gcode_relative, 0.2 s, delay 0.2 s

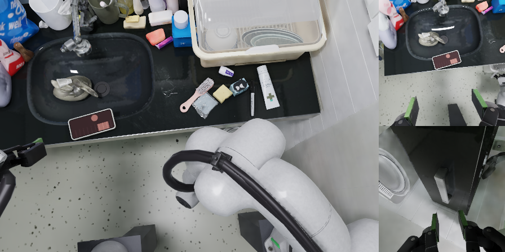R 373 -172 -185, 62 -63 -47, 57 -5 82, 36. L 344 363 396, 46 1 -89, 2 -100 0, 87. Camera 225 14 990, 20 -2 -98, -11 -99 0

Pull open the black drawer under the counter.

T1 G91 G1 X3.8 Y0.9 Z-8.6 A-0.2 B-1.1 C0.7 S36.5
